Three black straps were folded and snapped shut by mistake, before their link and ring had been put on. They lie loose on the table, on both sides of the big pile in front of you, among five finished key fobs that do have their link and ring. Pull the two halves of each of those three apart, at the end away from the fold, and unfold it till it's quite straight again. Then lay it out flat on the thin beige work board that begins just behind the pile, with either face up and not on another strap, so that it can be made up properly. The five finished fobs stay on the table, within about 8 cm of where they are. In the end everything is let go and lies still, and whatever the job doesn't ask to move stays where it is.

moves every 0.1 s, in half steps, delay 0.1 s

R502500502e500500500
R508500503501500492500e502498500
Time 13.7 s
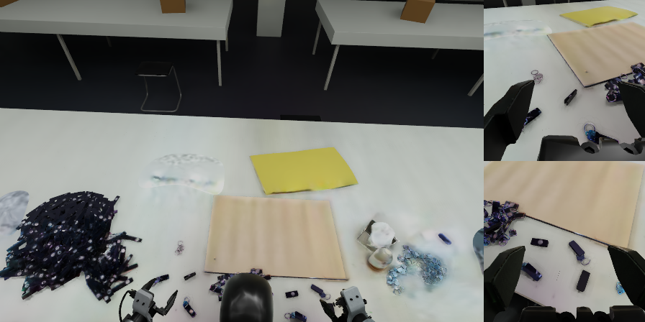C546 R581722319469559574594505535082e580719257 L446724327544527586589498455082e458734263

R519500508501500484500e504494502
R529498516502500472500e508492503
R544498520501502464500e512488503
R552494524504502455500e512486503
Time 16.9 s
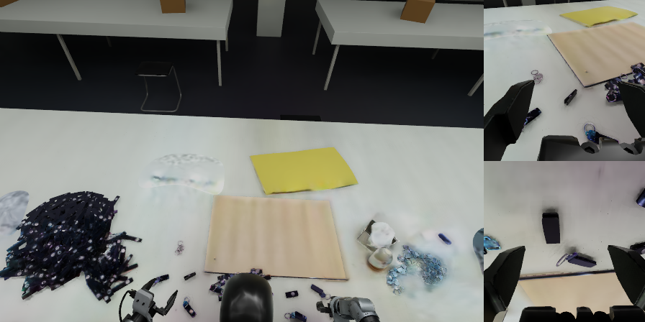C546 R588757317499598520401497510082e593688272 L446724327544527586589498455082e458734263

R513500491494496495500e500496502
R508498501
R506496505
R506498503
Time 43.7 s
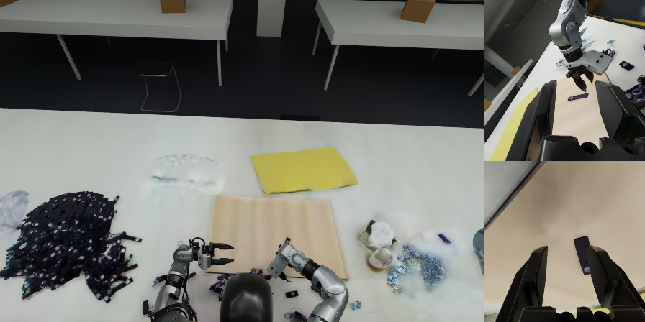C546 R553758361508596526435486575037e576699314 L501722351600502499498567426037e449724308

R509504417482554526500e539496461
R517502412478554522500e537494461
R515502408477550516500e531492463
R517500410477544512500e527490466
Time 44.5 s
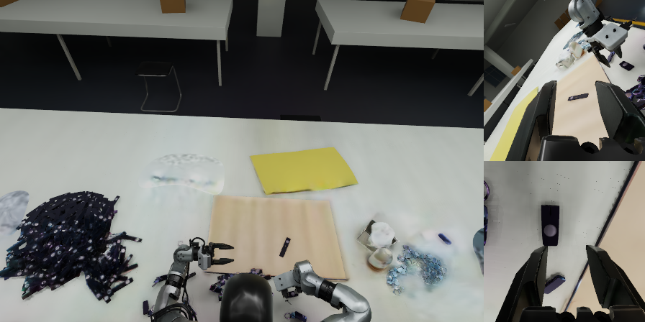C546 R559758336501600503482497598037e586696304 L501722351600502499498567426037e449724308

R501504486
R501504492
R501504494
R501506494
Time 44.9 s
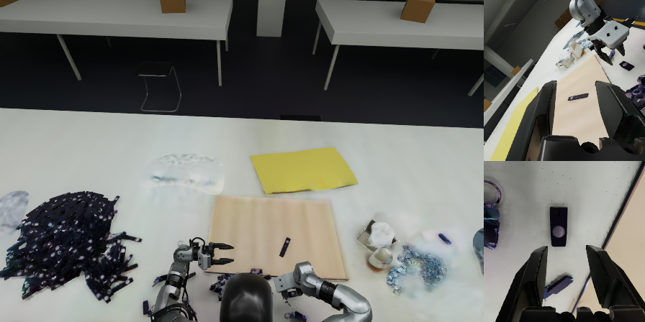C546 R559758335501600501485499599037e586695303 L501722351600502499498567426037e449724308

R501506494
R502504496
hold
hold
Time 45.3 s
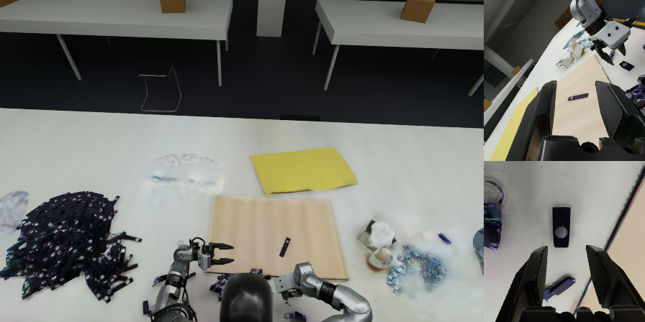C546 R559758334501600500485500599037e587696303 L501722351600502499498567426037e449724308

hold
R504512498e500506498
R509536493e502516496
R512544495e500520494
R508530499e500514498
R504512502
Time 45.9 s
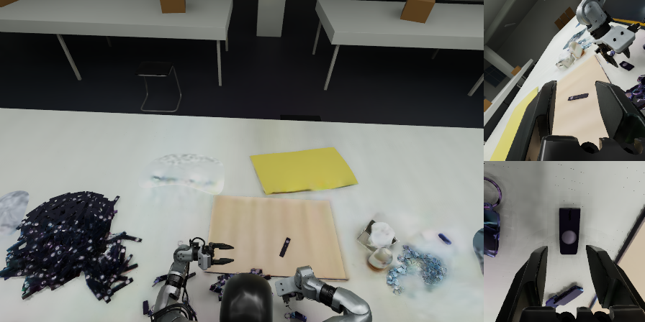C546 R561764332500600499486501599037e587698302 L501722351600502499498567426037e449724308

R502504502
hold
hold
hold
hold
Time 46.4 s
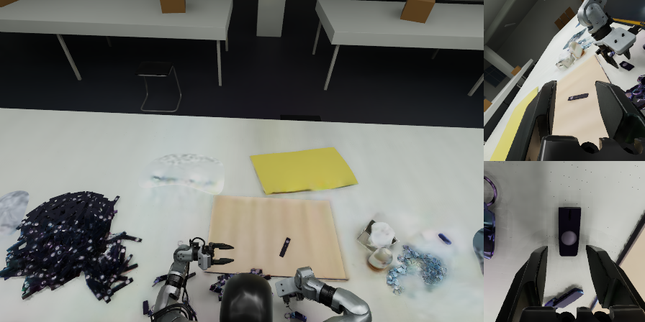C546 R561764332501600500485500599037e587698302 L501722351600502499498567426037e449724308

hold
hold
hold
R498500500500502500463
R498500500500502500463
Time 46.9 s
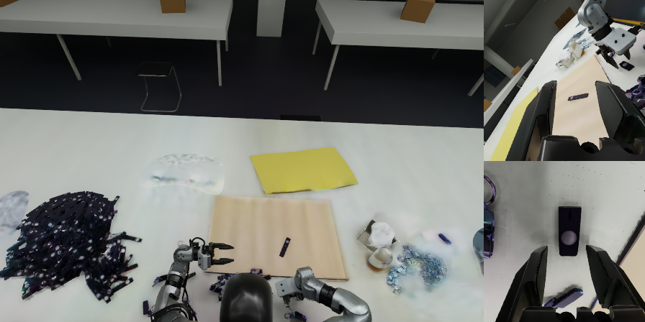C546 R561764332501600500485500599030e587698302 L501722351600502499498567426037e449724308

R500500500500502500477
R500500500500500500483
R500498500500500500483
R500498500500500500483
R500488500
R500476500
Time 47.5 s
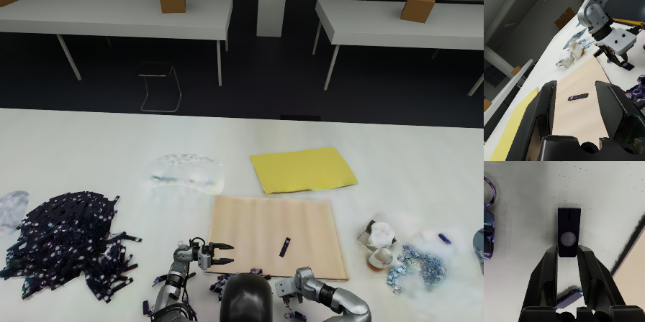C546 R561764332501600500485500599017e587698302 L501722351600502499498567426037e449724308

R498470502
R498478500
R498490498
R498496498
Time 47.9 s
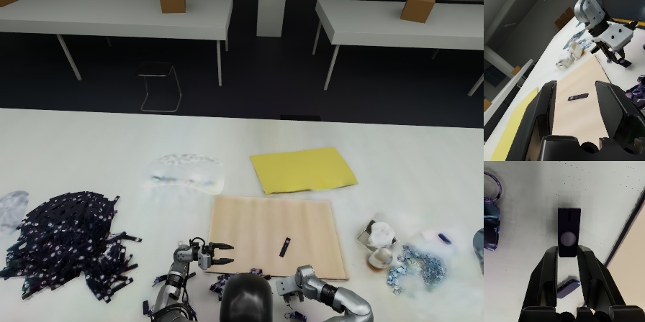C546 R561761333501600501485500599017e587696302 L501722351600502499498567426037e449724308

hold
hold
L500484504498498502500e488486503
L503460512493494509500e468462501
L507454511489492511500e462452501
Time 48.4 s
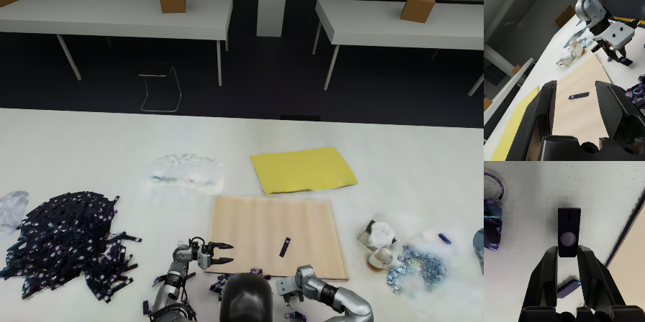C546 R561761333501600500485500599017e587696302 L501720352600504501498567426037e448723308

L512472503488496505500e478470500
L510492499492498501500
L506496500
hold
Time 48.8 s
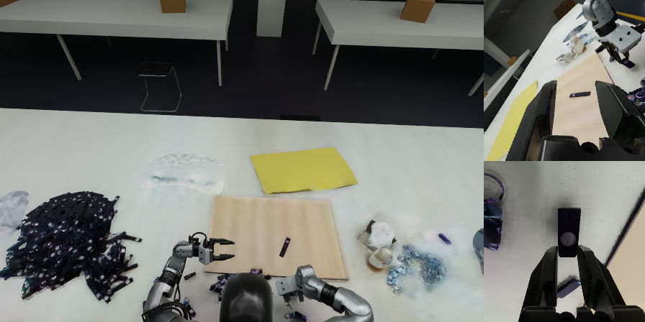C546 R561760333501600500485500599017e587696302 L502716353600509503497563423037e444718308

hold
hold
R494500502500500504490e500502500
R475498512503496512490e498506504
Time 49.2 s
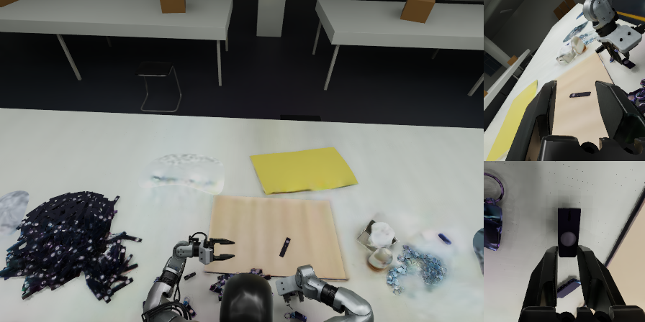C546 R561760333501600500485500599017e587696302 L502716353600509503497563422037e444718308

R448496522504490524490e495514506
R418492531507482536490e491522511
R393482539510478549490e487528513
R375466544515476561490e485532513
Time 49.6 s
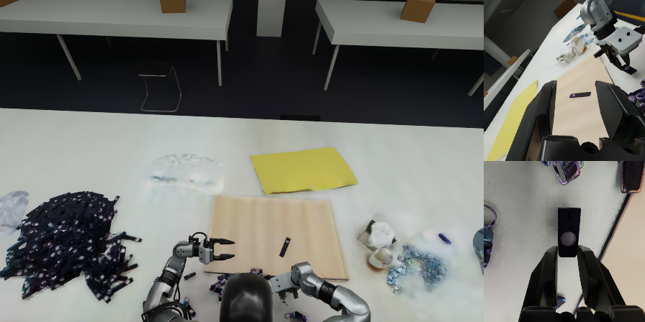C546 R551759336486599502479494598017e586699303 L502715353600508503497563422037e444718308

R367446545518476571490e483536511
R363424547520478577490e481540512
R369402547525480582490e479540510
R385384546527484584490e477540508
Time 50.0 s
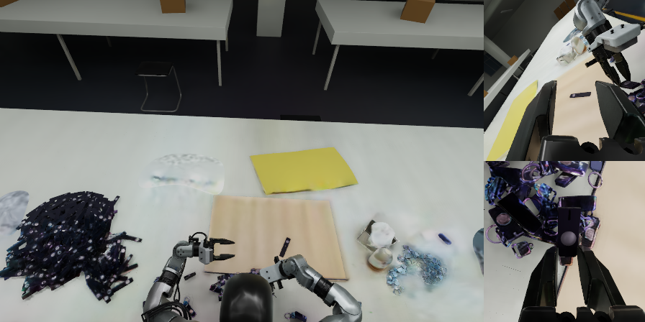C546 R528750344446584507472474592017e583705305 L502715353600508503497563422037e444718308

R405370542529488586490e478538506
R427366538529492582490e478534504
R453370534528496574490e480530502
R474386526525500564490e482526499
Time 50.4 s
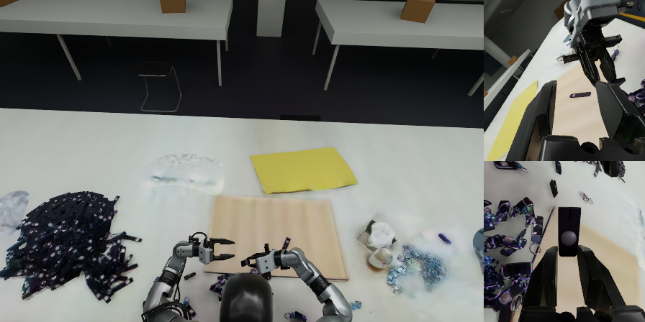C546 R512728351411543514487446583017e579712306 L502715353600508503497563422037e444718308

R490410519518502551490e486520499
R497438510513500533490e492512499
R496464504506500520490e494506500
R496484500503500510490
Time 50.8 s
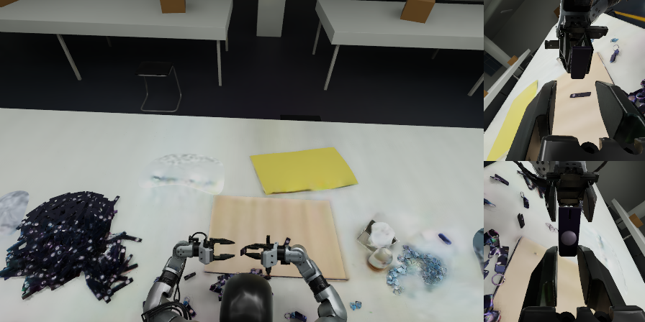C546 R511718354404523517499438578017e577715306 L502715353600508503497563422037e444718308

R496492498
R496494498
R496494498
R496494498
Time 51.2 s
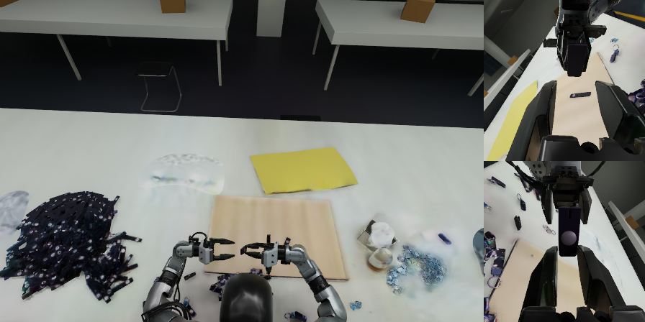C546 R511717354404521518501437578017e577715306 L502715353600508503497563422037e444718308

R498496498
hold
hold
hold
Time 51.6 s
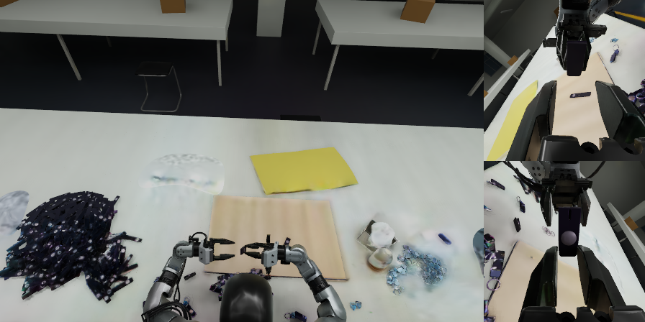C546 R511716354403519518502437578017e576715306 L502715353600508503497563422037e444718309

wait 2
L518502503e506504505
L550506504e517510515
L564510503e521512516
L544512498e515508511
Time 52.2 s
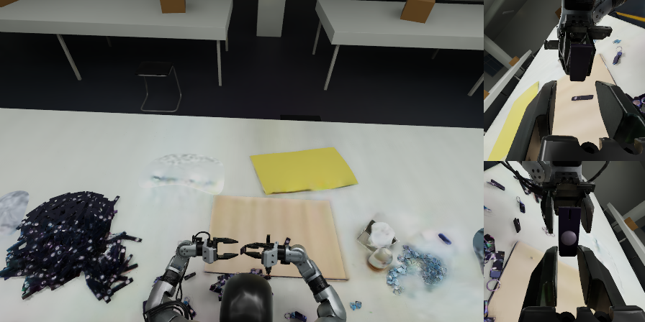C546 R510716354403519518502437578017e576715306 L508715354600507503498563423037e445718310

L518510499
L506506500
L504504500
L502502500
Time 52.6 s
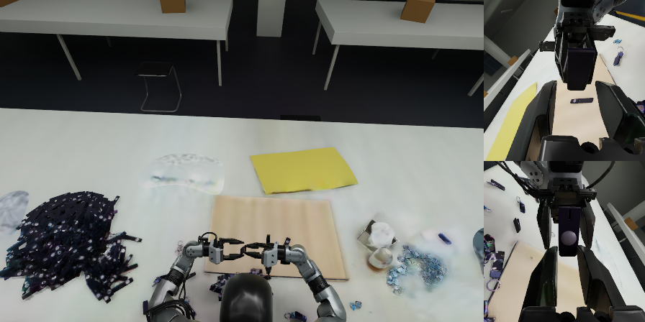C546 R510716354403519518502437578017e576715306 L510716354600508503498563422037e446719310

L502502500
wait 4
L498500500
L496500500
L496500500500500500495
L498500498502500500495
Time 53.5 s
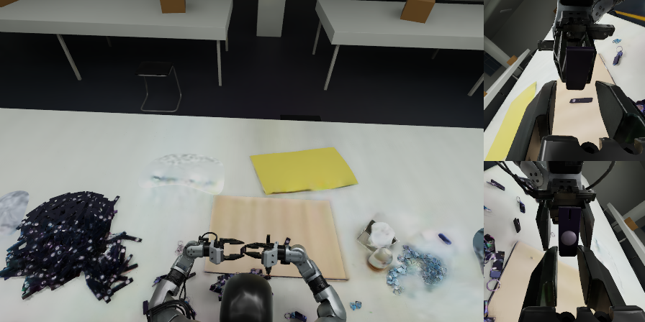C546 R510716354403519518502437578017e576715306 L510717354600509503497563422036e447719310

L498498500502500498492
L498498500502500498492
L498500500500500500492
L498500498500500500492
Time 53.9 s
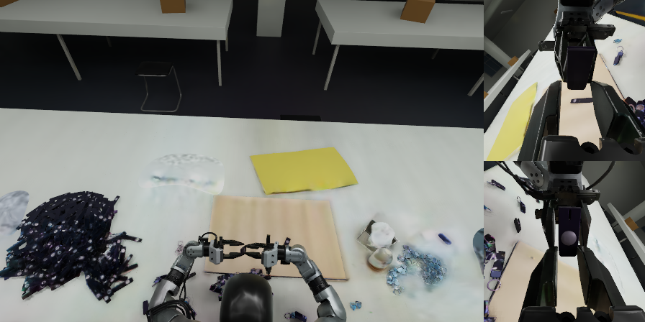C546 R510716354403519517501437578017e576715306 L510716354600508503497564423027e447719310

L500500498500500500492
L500500498500500500495
L500500498500500500495
R504500502500504494490 L496502500499496506506
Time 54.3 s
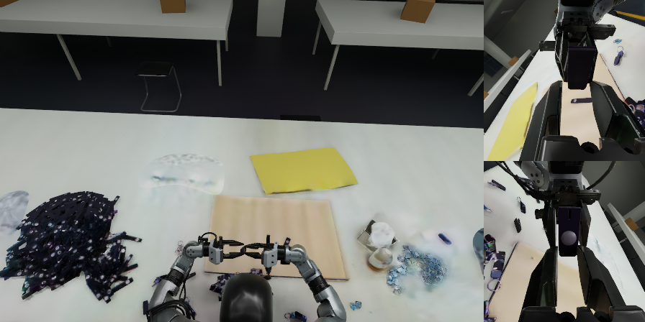C546 R510716354403519517501437578017e577715306 L510716354600508504498564423026e446718310

R506500501499508490490 L494502500499490514500
R512500501499516482490 L488506503500482524500
R516504503500520476490 L486508505500476530500
R516504501500520474490 L488504503500474530506
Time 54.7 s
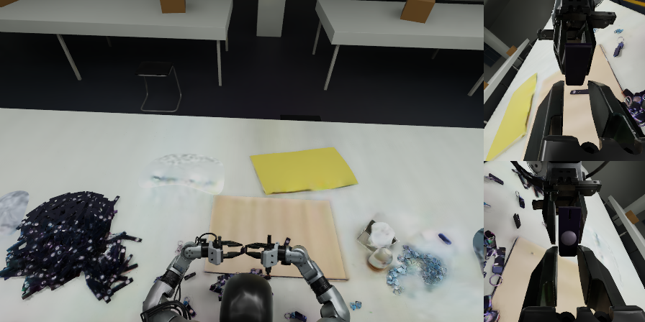C546 R512716354406525522502438578017e579713305 L508717354598518511497563423022e442715308

R516504503500522472490 L488504503501472532500
R518504504502524472490 L488502503501470532506
R519504506502524470490 L488502503501470534506
R519508510502522474490 L486500501500474528500
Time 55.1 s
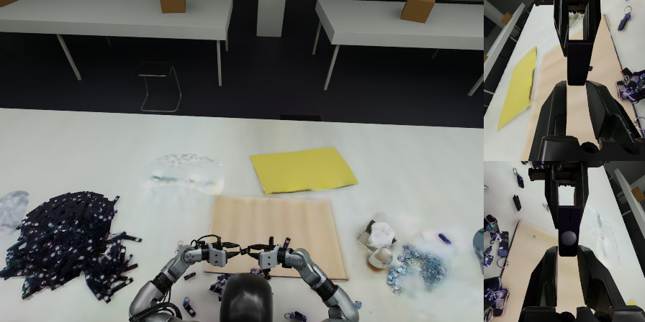C546 R514716353415541534501438579017e583708304 L506717354588539528497563422017e436706304

R521510512502520478490 L486498497500478524506
R521514516503514486490 L487492493499488512500
R522516520503510490490 L489486493500494506500
R520514520501508494490 L496486494
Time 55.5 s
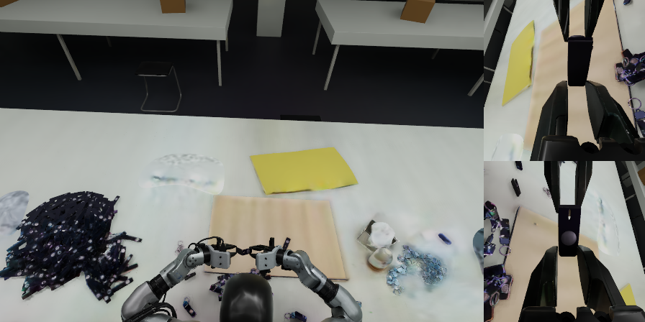C546 R515717353421547538501437578017e584705304 L503718354579549536498562421017e434700302

R518516521502508496490 L501484492
R516518521500506496490 L503482490
R516518521500506496490 L505480488502504496500
R512518521500506496490 L511480487501506494500
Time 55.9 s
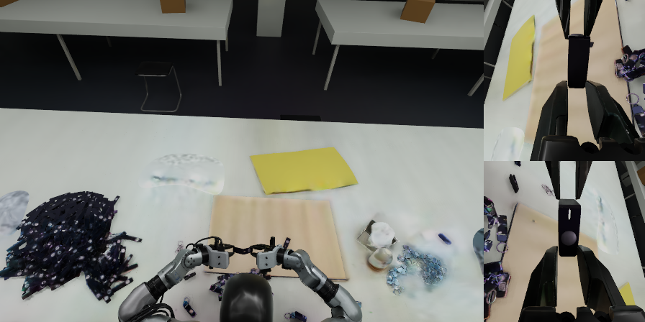C546 R516718355421547539501437578017e584706304 L501717354578550538499562421017e433698301

R508516519502506496490 L513480485501506494500
R505516518502504496490 L513480485504506496500
R505510512 L513482487504506496500
R503506510 L513484489504506496500
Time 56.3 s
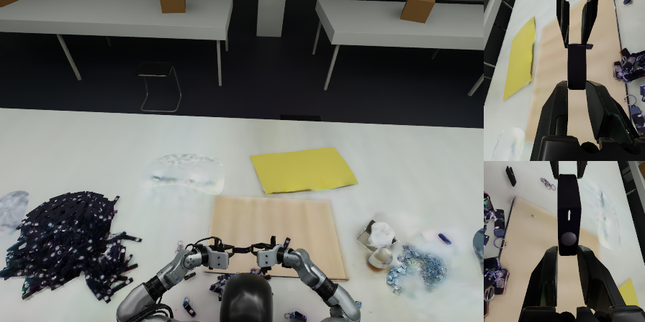C546 R517721357422549540502438579017e583707304 L502715352578550538499562421017e433697300

R499504508 L511486491502504496500
R499502508 L509488493502504496514
R499500506 L510490495502504496511
R500498504 L502494502502500498505
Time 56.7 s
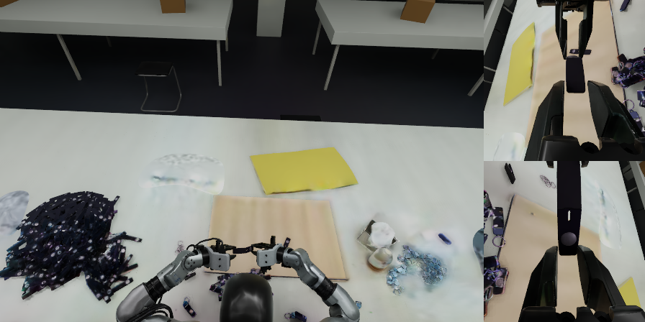C546 R517721357423549540502438579017e583707304 L504713350580549536497562421025e433697300

R504502506 L499496506
R504502506 L497498506
R504502504 L497498506
R506502503 L494498504502500500510
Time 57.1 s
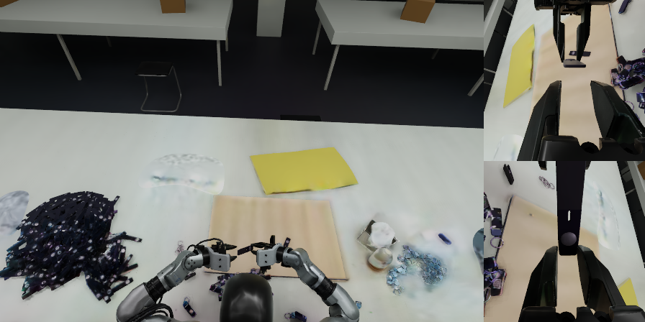C546 R517721358423548541502438578017e583707305 L504713350580548535497562422028e433697300

R508502501 L492498503502500500510
R510500501 L490500503500500500506
R512500501 L490500501
R512500501 L490500501
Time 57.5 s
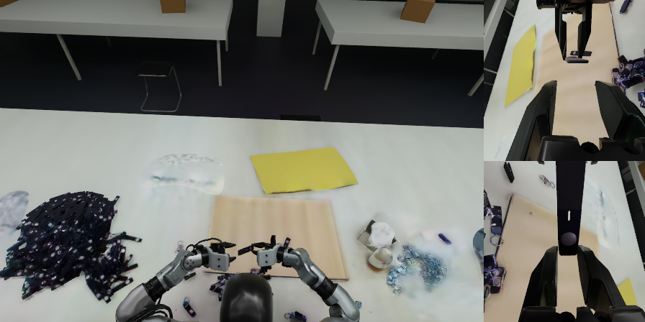C546 R517721358423549541502437578017e583707304 L503713350580548535497562422037e433696299

R512502501 L490500501
R512500501 L490498501
R512500501 L490500501
R514500501 L490500499
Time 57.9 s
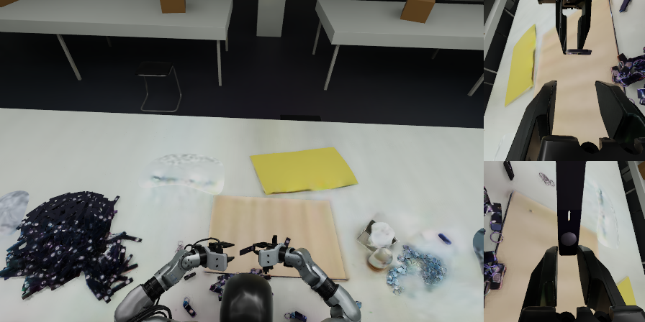C546 R519721358423549541501437577017e583707304 L502713350580548535497562422037e433696298

R510502501 L494500500
R506500501 L496498500
R504500500
hold
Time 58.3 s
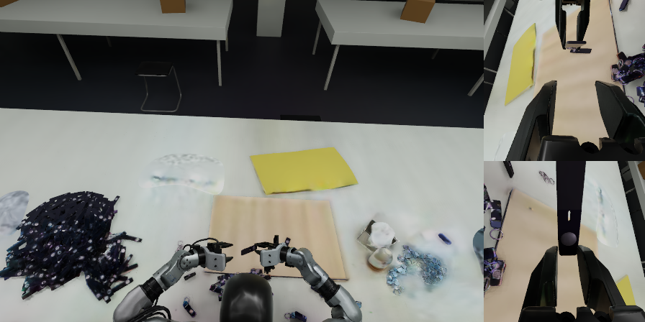C546 R520721358423549541501437577017e584706303 L501713350580548535497562422037e432695298

hold
hold
hold
hold
hold
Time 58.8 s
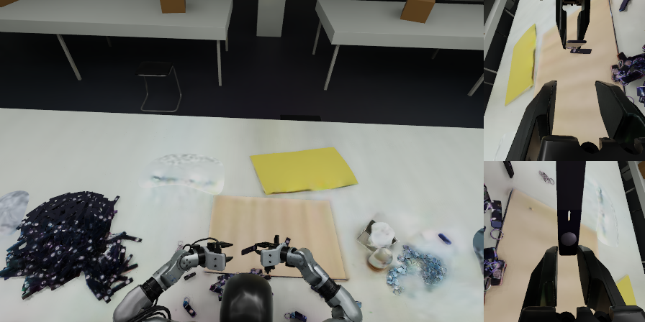C546 R520721358423549541502437578017e584706303 L501713350581548535497562422037e432695298

hold
R515524507493504489490e498498502
R554586518477514462490e495494510
R617652528456528425490e492486521
R680684519441540398490e486482527
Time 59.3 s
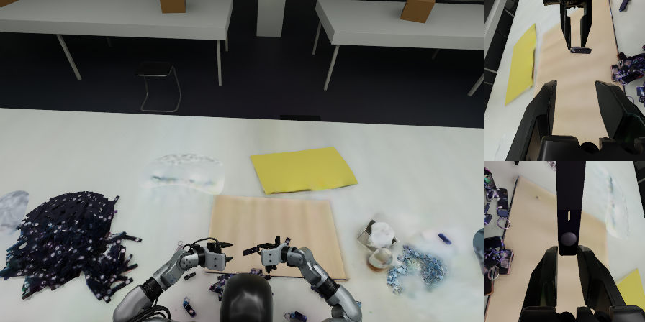C546 R525729359431561539497444583017e584706304 L500713350580548535497562422037e432695298

R725666501437550389490e486478529
R723618482443552398490e488482523
R669564478462540425490e489486517
R595528484480524457490e495494508
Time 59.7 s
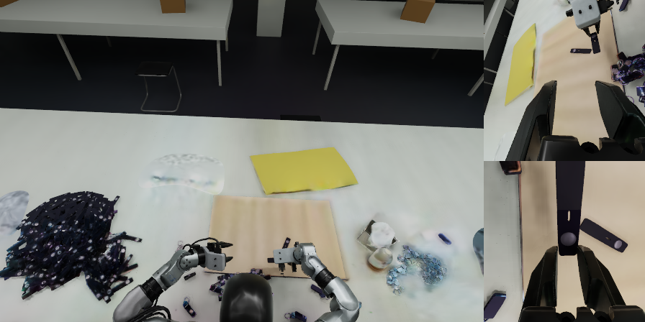C546 R558754359488597520499479598017e582702308 L500713350580548535497562422037e432695298

R536508495495508482490
R512500503499502492490
R506498505
R506498505
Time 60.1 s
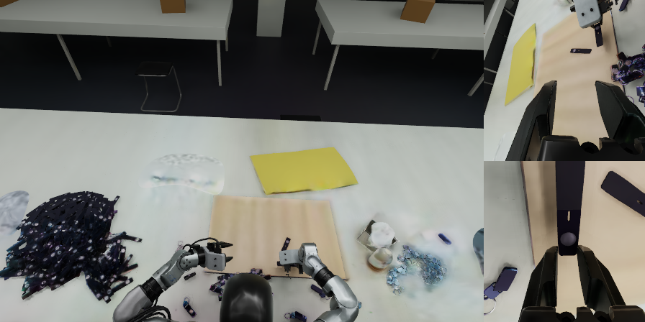C546 R565756357500599514503486599017e581702309 L500713350580548535497562422037e432695298

R504498506
R502498504
hold
hold
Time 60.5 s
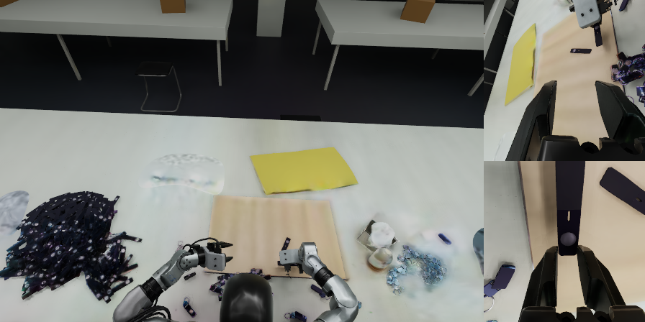C546 R566756358502599515502485599017e581702309 L500713350580548535497562422037e432695298

hold
hold
R500514500e498506500
R500538502e494518500
R500546500e492524501
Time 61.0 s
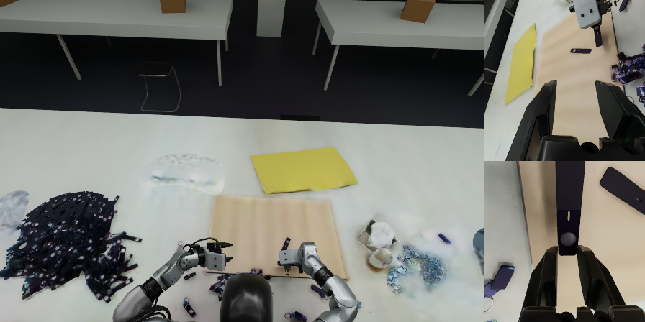C546 R566757358502599515502485599017e581702309 L500713350580548535497562422037e432695298

R504532498e496516498
R506512498
R504504500
R502504498
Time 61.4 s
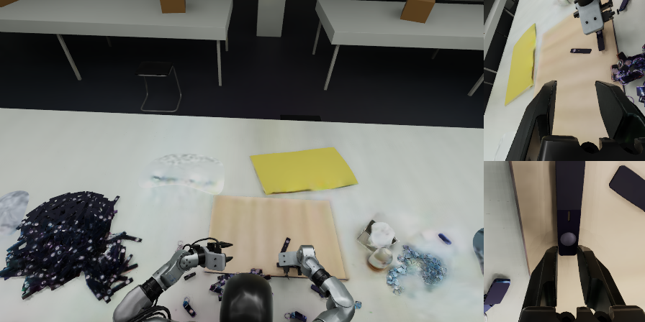C546 R566762358502599515503485599017e580705310 L500713350580548535497562422037e432695298

R502504498
R500504498
R500504498
hold
hold
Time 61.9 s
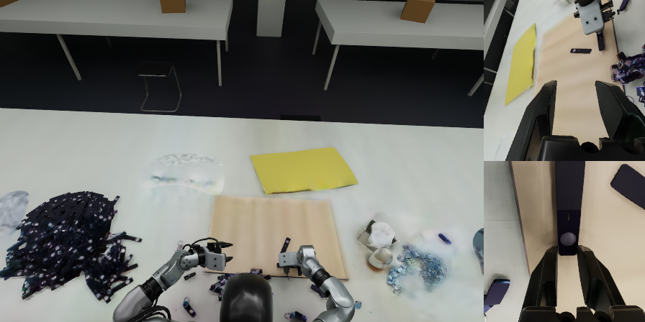C546 R566762358502599515503485599017e580705310 L500713350580548535497562422037e432695298

hold
hold
R500500500500500500514
R500500500500500500511
R500500500500500500508
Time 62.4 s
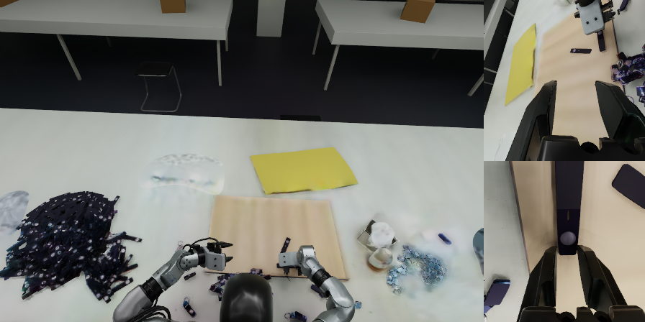C546 R566762358502599515503485599022e580705309 L500713350580548535497562422037e432695298

hold
hold
hold
R500488500500500500511
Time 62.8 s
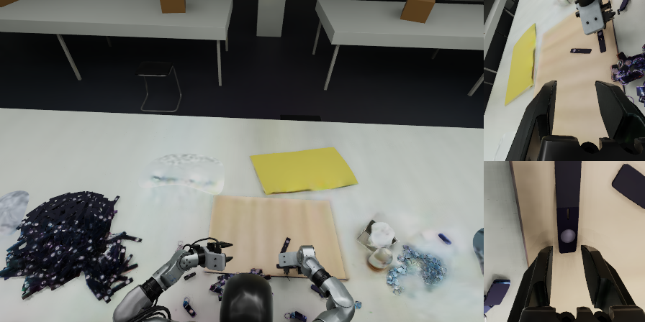C546 R566762358502599515503485599027e580705309 L500713350580548535497562422037e432695298

R500476500500500500511
R498466500500500502506
R498468502
R498480502
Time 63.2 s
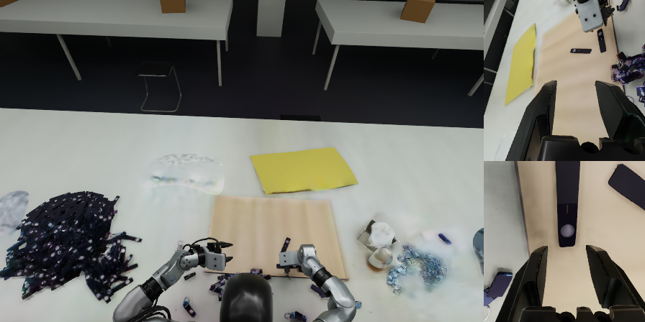C546 R566759358503599515502485599037e580704309 L500713350580548535497562422037e432695298

R496490500
R496492502
R498492502
R498494502
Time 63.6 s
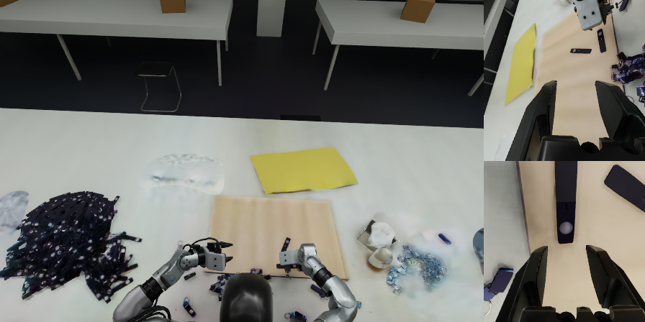C546 R566758358502599515502485599037e581703309 L500713350580548535497562422037e432695298

R498494502
R498496502
R498498500
hold
